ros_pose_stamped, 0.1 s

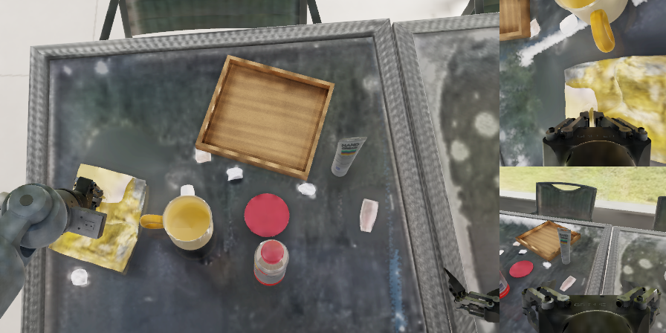R 308 -338 238, 79 23 -56, 27 -96 0, 102. L 518 296 35, 40 -15 -90, -85 32 -43, 9. Camera 131 29 1211, 34 -2 -94, -7 -100 0
right_pose: {position: {x: 0.3075, y: -0.3384, z: 0.2379}, orientation: {x: -0.876, y: -0.121, z: -0.462, w: 0.065}}
right_gripper: {position: 0.1018}
left_pose: {position: {x: 0.5180, y: 0.2960, z: 0.0345}, orientation: {x: -0.556, y: 0.801, z: -0.181, w: 0.124}}
left_gripper: {position: 0.0087}

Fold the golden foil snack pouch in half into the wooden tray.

left_pose: {position: {x: 0.5290, y: 0.2916, z: 0.0710}, orientation: {x: -0.553, y: 0.798, z: -0.198, w: 0.136}}
left_gripper: {position: 0.0000}
